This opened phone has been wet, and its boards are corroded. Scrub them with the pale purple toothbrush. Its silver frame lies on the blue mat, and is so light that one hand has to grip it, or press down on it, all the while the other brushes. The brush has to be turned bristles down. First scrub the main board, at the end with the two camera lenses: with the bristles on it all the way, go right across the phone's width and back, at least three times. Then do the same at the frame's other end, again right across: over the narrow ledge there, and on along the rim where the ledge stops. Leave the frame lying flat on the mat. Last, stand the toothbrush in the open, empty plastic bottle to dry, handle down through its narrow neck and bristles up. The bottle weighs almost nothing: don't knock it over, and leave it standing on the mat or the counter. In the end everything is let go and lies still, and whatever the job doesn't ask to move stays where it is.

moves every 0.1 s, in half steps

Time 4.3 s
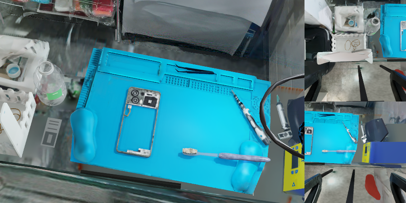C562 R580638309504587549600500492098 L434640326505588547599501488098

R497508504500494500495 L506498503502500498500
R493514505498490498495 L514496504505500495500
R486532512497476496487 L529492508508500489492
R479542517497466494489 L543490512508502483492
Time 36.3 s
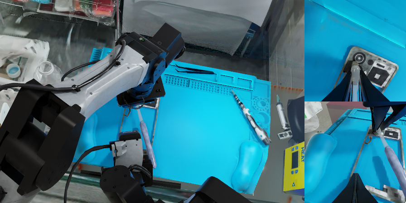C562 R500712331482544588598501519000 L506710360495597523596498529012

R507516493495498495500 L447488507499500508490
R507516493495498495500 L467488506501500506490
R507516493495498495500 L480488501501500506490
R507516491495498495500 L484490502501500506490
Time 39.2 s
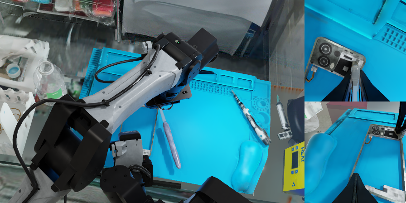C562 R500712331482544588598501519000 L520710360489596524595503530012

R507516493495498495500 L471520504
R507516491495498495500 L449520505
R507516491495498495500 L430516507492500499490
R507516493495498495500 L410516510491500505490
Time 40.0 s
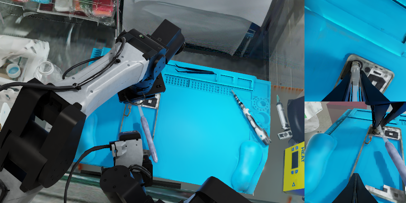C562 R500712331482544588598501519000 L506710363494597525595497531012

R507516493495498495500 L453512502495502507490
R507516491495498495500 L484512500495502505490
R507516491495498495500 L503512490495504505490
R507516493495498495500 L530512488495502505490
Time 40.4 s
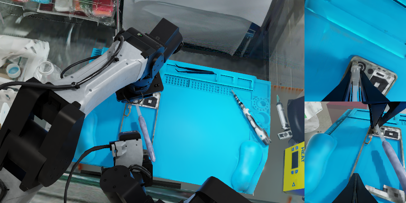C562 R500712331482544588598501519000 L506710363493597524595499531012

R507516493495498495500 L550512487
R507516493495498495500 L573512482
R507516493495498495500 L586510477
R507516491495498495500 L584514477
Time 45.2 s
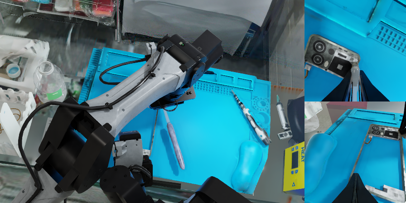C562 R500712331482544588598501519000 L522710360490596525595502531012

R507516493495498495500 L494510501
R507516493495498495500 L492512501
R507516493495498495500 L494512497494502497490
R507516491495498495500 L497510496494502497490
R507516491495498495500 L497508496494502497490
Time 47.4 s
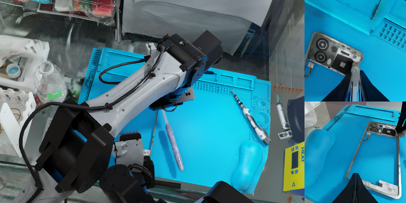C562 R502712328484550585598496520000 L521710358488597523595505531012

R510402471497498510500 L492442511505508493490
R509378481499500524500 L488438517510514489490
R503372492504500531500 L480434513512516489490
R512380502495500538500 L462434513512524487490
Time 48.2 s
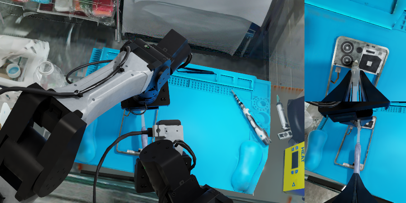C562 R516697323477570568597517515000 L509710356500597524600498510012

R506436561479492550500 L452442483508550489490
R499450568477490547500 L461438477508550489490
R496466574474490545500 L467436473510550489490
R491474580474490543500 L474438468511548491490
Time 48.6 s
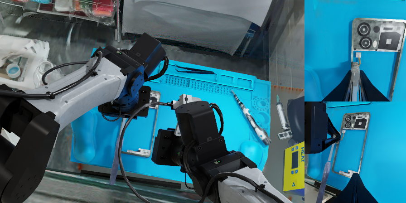C562 R520698330467577555593535508000 L502708350505598521599497491012

R488470587476490541500 L479442463513548492490
R485468595477490539500 L483444459513546494490
R484466601479490539500 L486448456513546494490
R484466603481492538500 L494450457515544494490
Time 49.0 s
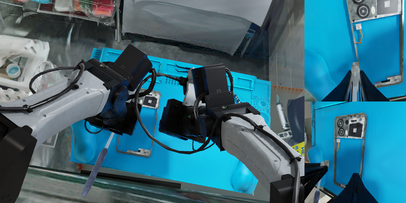C562 R521703343452582532585552495000 L496707340510598518594496467012

R483464597485492534500 L499452460515542494490
R483458580494494527500 L504454472513534494490
R484458573499494522500 L513458478513532496490
R485456567501496520500 L515460480513528496490
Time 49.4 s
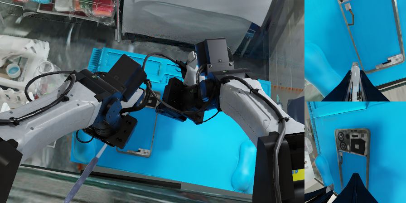C562 R519705350444580520580559487000 L495706334512598517589497455012

R487460565504496517500 L515462482513526496490
R492462557504498515500 L514460486513522494490
R495462552506498513500 L513460492513518494490
R498460548509500511500 L513460496513514494490
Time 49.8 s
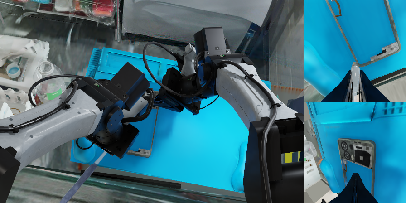C562 R517706356439578513576563483000 L496706330512598515584499446012

R498460544509500509500 L512462498513514494490
R496460544509500509500 L512462498511514493490
R496462546509500509500 L512462498511514493490
R496464544507500509500 L512462498511514493490
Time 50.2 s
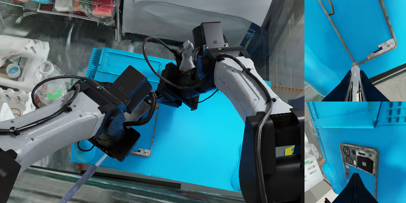C562 R516707358437577510575564481000 L496706329512598515582499442012

R499462538509502507500 L510462499511510493490
R501460534513502506500 L508462501511508493490
R504458531515502506500 L508462503511506493490
R504458531515500506500 L507462505511506493490
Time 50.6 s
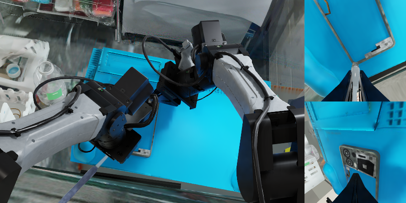C562 R515707359437577509574564479000 L497706328512598515581499441012

R504458531515500506500 L507462505511506493490
R504458531515500506500 L505462507511506493490
R504464527514500504500 L505466505509504493490
R502472518510500501500 L503480504506502497490
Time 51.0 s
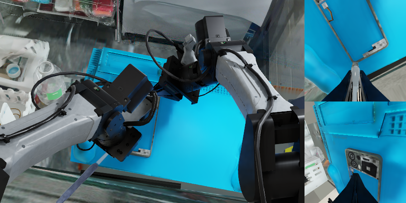C562 R516705362435575512573566481000 L497702329515597518580499439012

R499480510508498501500 L502494502
R499486506506498501500
R499488504
R500488502
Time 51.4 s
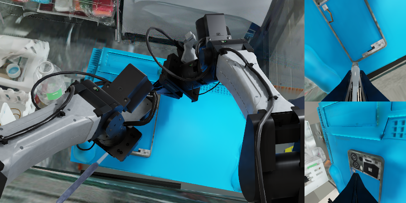C562 R516704363435575513573566482000 L498701328515597519579499439012

R500490502
R500490502
R500490502
R500490500
R500492500
R500492500
R500492500
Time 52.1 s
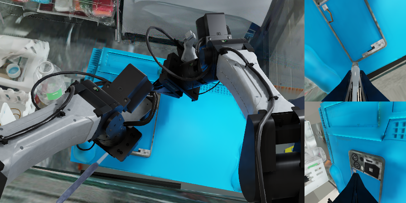C562 R516703363435575514573567483000 L498701328515597519579499439012

R500494500
hold
hold
hold
R502514500
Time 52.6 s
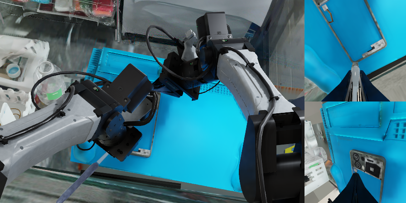C562 R516702363435574514573567484000 L498701329515597519579499439012

R504528501
R506550501 L500514502
R509572495494500499500 L500526502
R510586483488500498500 L496544501
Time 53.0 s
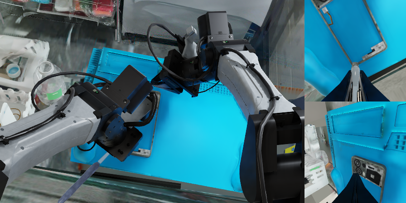C562 R516703366434573519572568488000 L498703329517596521579499439012

R509596475486500498500 L494560501
R506592471482500498500 L491564495494500503490
R506584469480500497500 L485564490493500505490
R505574475482500498500 L500544488493500505490
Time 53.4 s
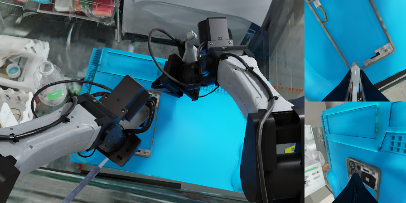C562 R516706366434573520572568489000 L498709329518596522579499439012

R505572475482500498500 L515530490493500505490
R503570476484500498500 L536522491495500505490
R505570476482500498500 L547518494
R505570475482500498500 L537518497496496503490
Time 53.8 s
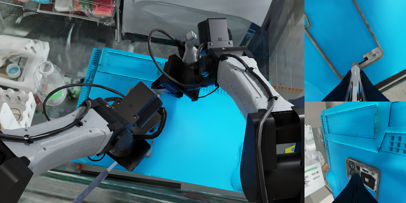C562 R516707366434573519572568489000 L504710327518596521577500437012

R503568476482500498500 L529518496496494503490
R503560478484500498500 L525518497494494503490
R502536486490500499500 L527516496494496503490
R503516492 L523518497493496505490
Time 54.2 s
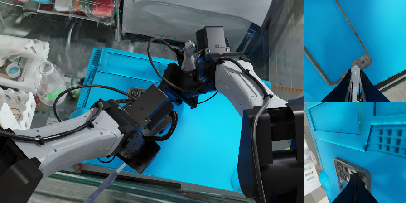C562 R517713364434574515572567485000 L508710327518596521578499437012

R503516492 L516518498495496505490
R503516492 L514518498495496505490
R501514492 L514518498496496503490
R501514494 L516518498496496503490
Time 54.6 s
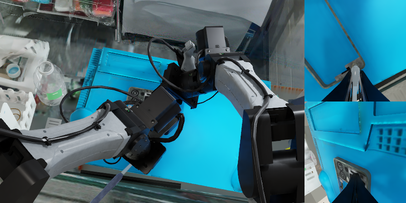C562 R517713364434574515572568485000 L511710326518596521578499437012

R503514494 L518518498495496505490
R503514494 L514518500495496505490
R503514494 L508518499495496505490
R503514494 L502518500495496505490
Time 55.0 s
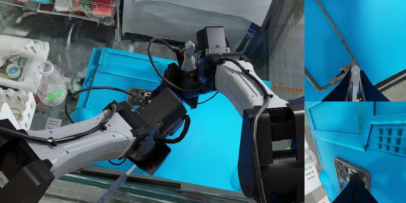C562 R517713363434573515572568485000 L513710326518596521578499438012

R501512494 L500518500495496505490
R501512494 L500518500495496505490
R501512494 L500518502495496505490
R501512494 L498518500496498503490
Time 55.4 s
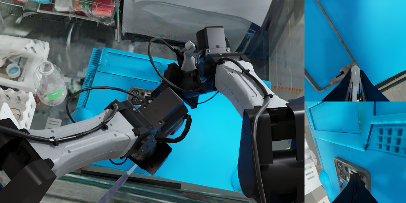C562 R517713363434573515572568485000 L513710326518596521579499438012

R501512494 L496518499496498503490
R501512494 L496518497496498503490
R501512494 L494516497496500503490
R501512494 L494516497496500503490
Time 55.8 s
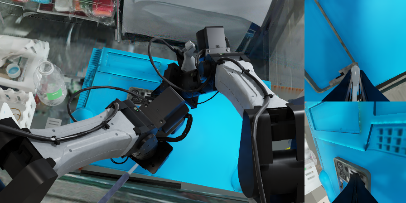C562 R517713363434573515572568485000 L514710326518596521579499439012

R501512494 L494518497496500503490
R501512494 L465514503
R501512494 L438512510496498503490
R501512494 L420512509496500503490
R501512494 L406510510497500506490
R501512494 L406506508497502508490
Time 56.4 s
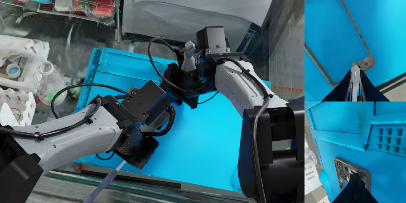C562 R517713363434573515572568485000 L507710328518596520580497440012

R501512494 L411510504497504508490
R501512494 L415508505499504506490
R501512494 L417510505499504504490
R501512494 L468510496
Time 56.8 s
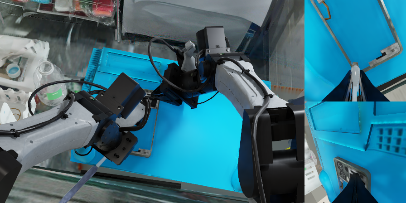C562 R517713363434573515572568485000 L496710330518596520580498440012

R501512494 L518512486499504506490
R501512494 L532514486499502506490
R501512494 L546516486
R501512494 L551518483
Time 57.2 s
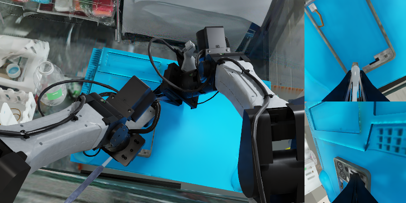C562 R517713363434573515572568485000 L500710330516596522579501439012

R501512494 L561518480494498501490
R501512494 L564522476494498501490
R501512494 L560520476492498501490
R501512494 L556518473492498501490
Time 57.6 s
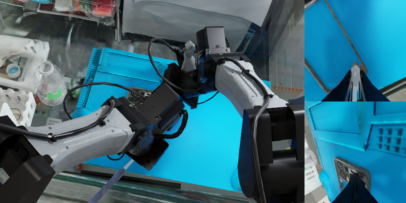C562 R517713363434573515572568485000 L513710329516596523579501438012

R501512494 L504518482492498501490
R501512494 L455516492492498501490
R501512494 L440516496492498503490
R501512494 L424516496491500505490
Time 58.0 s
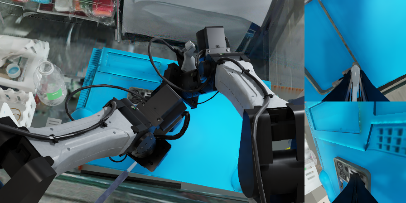C562 R517713363434573515572568485000 L513710328518596521579498439012

R501512494 L413514500493500505490
R501512494 L403512503495502507490
R501512494 L375512511497500506490
R501512494 L365510510495500507490
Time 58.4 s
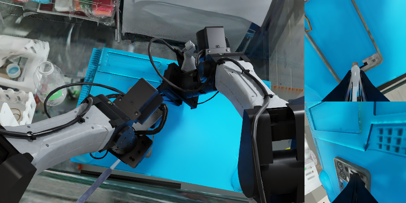C562 R517713363434573515572568485000 L502710329518596520580497441012

R501512494 L398514508497504508490
R501512494 L467516493497508506490
R501512494 L515512482497506506490
R501512494 L527512481497504506490
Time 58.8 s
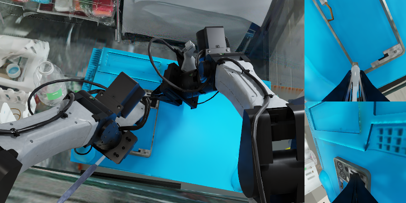C562 R517713363434573515572568485000 L497710331517596521580499440012

R501512494 L543512482
R501512494 L551512481
R501512494 L560514478
R501512494 L563518478
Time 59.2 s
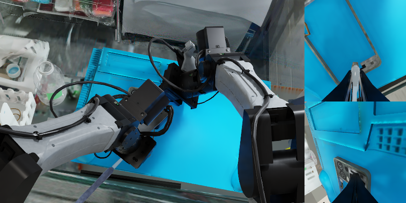C562 R517713363434573515572568485000 L507710329516596522579501438012

R501512494 L561520480494496501490
R501512494 L557520479494496501490
R501512494 L504518486494496503490
R501512494 L452512494494498503490
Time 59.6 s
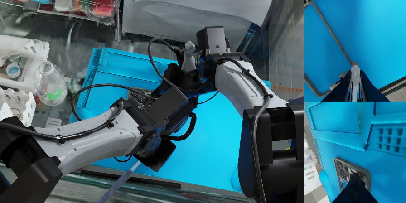C562 R517713363434573515572568485000 L515710328517596522579501438012

R501512494 L438510496494498503490
R501512494 L420512495494498503490
R501512494 L415514503493500505490
R501512494 L408516506495502505490
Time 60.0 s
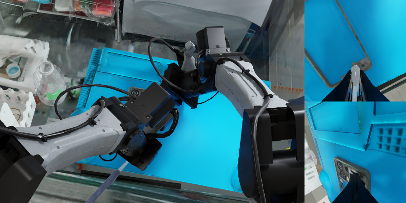C562 R517713363434573515572568485000 L507710328518596521580498440012

R501512494 L406520508497502506490
R501512494 L406518506497504506490
R501512494 L407522504495504507490
R501512494 L458524494495504507490
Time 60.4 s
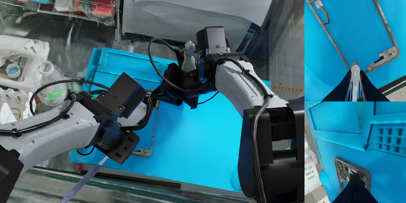C562 R517713363434573515572568485000 L498711331519596521580497440012

R501512494 L510526485497504510490
R501512494 L523526481497502510490
R501512494 L539526479495500507490
R501512494 L546524474493500505490
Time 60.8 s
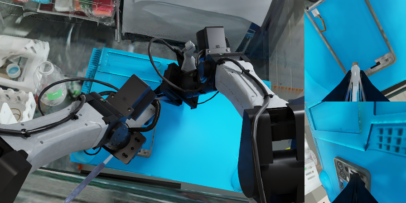C562 R517713363433573515572568485000 L502710331517596523579501439012

R501512494 L557522469492500503490
R501512494 L568520463490500503490
R501512494 L577520464492498503490
R501512494 L563516468492496501490
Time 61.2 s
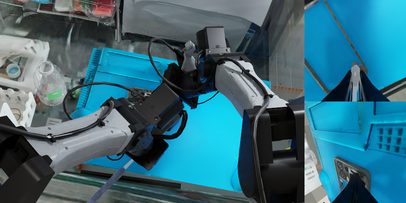C562 R517713363433573515572568485000 L512710329516596523578502438012

R501512494 L507512477490496503490
R501512494 L467514490492496501490
R501512494 L448514495492498501490
R501512494 L428514494492500503490
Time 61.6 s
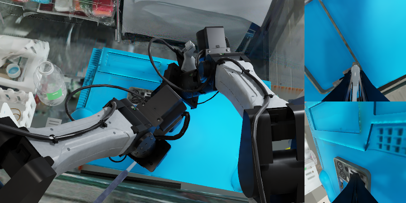C562 R517713363433573515572568485000 L512711328518596522579499439012

R501512494 L417518501493500505490
R501512494 L407518504495500505490
R501512494 L410518506495502505490
R501512494 L423518500495502507490
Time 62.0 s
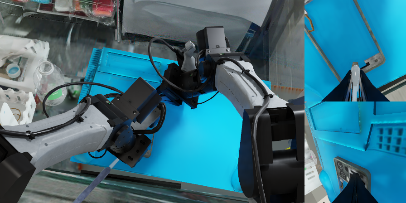C562 R517713363433573515572568485000 L503711330519596521580497440012

R501512494 L434516497495504507490
R501512494 L438516496497504508490
R501512494 L438518496497502508490
R501512494 L442518496497502508490
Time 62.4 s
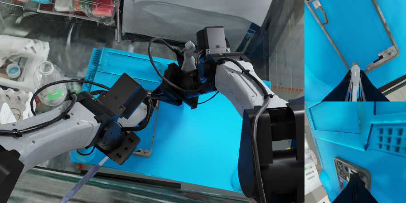C562 R517713363433573515572568485000 L498711331519596520579497439012

R501512494 L448514495497500508490
R501512494 L461512491497500508490
R501512494 L471514488497500508490
R501512494 L480514487497500508490
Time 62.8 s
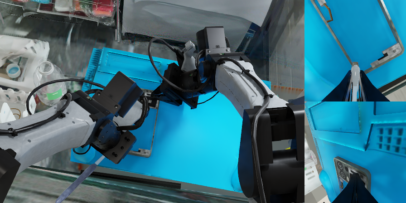C562 R517713363433573515572568485000 L496711331519596520579497439012

R501512496 L482514487497500508490
R501512496 L482514487497500508490
R501512494 L479514489497498508490
R501512496 L479514491497498508490
R501512494 L479514491497498508490
R501512496 L500500500500500500490
R501512494
R501512494
R501512494
R501512494
R501512494
R501512494
R501512494
R501512494
R501512494
R501512496
R501512496
R501496496 L500488500
R500480498 L500474500
R498442500498502498514 L497436506504498499490
R495404505503502496507 L500398514511496495490
R490382513511504495509 L497362534530490490490
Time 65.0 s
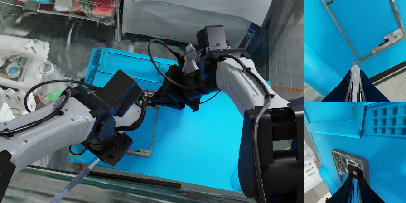C562 R518712359435576508573564478008 L493706328514598516579498439012

R483362522519504496500 L497336554547482484490
R482362532526504501512 L496370546538484487490
R474356531530504502509 L486390541536482489490
R472360525528504502500 L479400539538480491490
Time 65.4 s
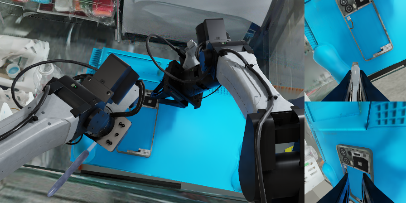C562 R518706359439579508575561476020 L492691333516593532583505445012

R473368523526504503500 L479406536538482491490
R471368522526504503508 L475398539542478489490
R471366518526504503508 L468398540543476492490
R473372519526504503500 L472416530537480493490
